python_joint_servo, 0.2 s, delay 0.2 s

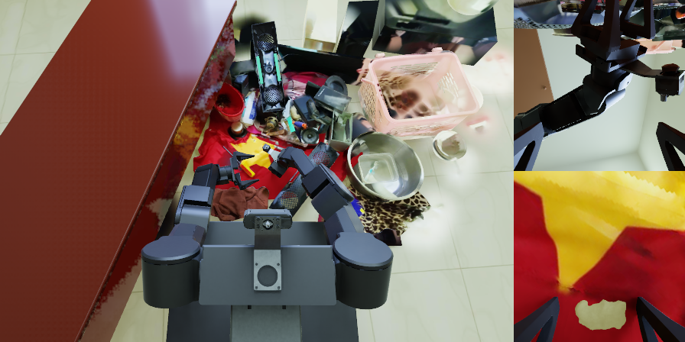R joints -38 3 49 -27 -16 29 39, 476 -81 21, 13 19 -97, 80 -59 -1, 68. L joints 28 -3 -7 29 116 54 -77, 423 25 143, 16 -99 5, 99 16 3, 100. Camera -29 22 1368, 34 -1 -94, -1 -100 0
right.servo_j([-0.661, 0.057, 0.853, -0.465, -0.282, 0.500, 0.685])
right.gripper.move(0.068)
left.servo_j([0.493, -0.050, -0.119, 0.515, 2.024, 0.950, -1.340])
left.gripper.move(0.100)

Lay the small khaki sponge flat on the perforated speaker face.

right.servo_j([-0.662, 0.058, 0.861, -0.450, -0.270, 0.498, 0.685])
